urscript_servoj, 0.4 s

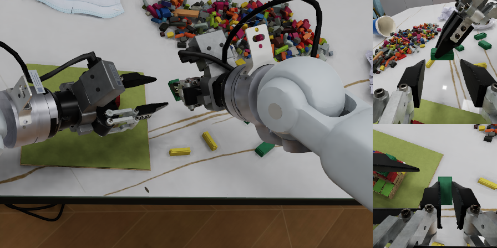R joints 61 22 -100 104 109 -34 14, 603 -288 82, 64 22 -74, 32 -95 -1, 15. L joints -11 -72 60 -79 -61 -1 8, 588 -250 82, 34 -92 -18, -94 -31 -17, 43. Camera -15 -13 854, 55 -28 -78, -16 -96 23
servoj([1.0683, 0.3915, -1.7429, 1.8121, 1.9089, -0.5929, 0.2399]) # right
rq_move(217) # right
servoj([-0.1916, -1.2602, 1.0444, -1.3746, -1.0665, -0.0193, 0.1452]) # left
rq_move(142) # left

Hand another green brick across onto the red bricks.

servoj([1.0738, 0.3954, -1.7493, 1.8189, 1.9113, -0.5894, 0.2441]) # right
rq_move(255) # right
servoj([-0.1880, -1.2651, 1.0447, -1.3731, -1.0641, -0.0207, 0.1373]) # left
rq_move(139) # left
